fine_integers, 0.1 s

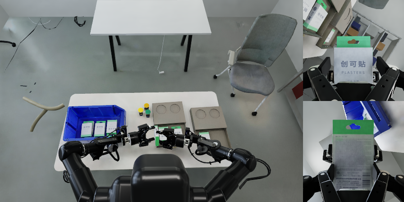R 331 -41 251, 22 97 -14, -51 0 -86, 69. L 360 -29 234, 31 -93 -19, 52 -1 85, 87. Camera 1 8 1275, 49 -2 -87, -1 -100 1
33084,-4149,25078,-15946,6227,2221,6899,36049,-2933,23438,16171,7145,-1446,8717

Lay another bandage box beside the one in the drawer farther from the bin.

32768,-7144,24856,-16264,6236,2068,6570,35768,193,23432,16483,7207,-1333,8764
